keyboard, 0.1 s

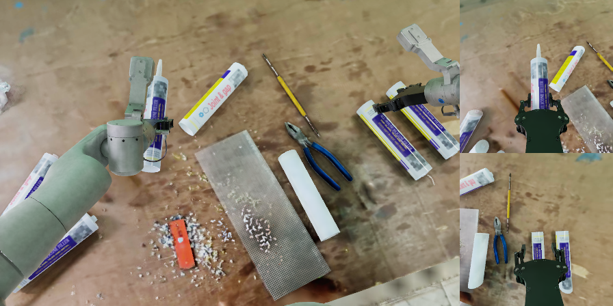R 366 928 488, -33 88 34, 82 9 56, 70. L -170 925 432, 2 82 57, 100 0 -3, 45. Camera 1048, 0 93 36, 100 0 0

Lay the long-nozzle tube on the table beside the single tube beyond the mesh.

L> d3 f5 w21 e4 x11
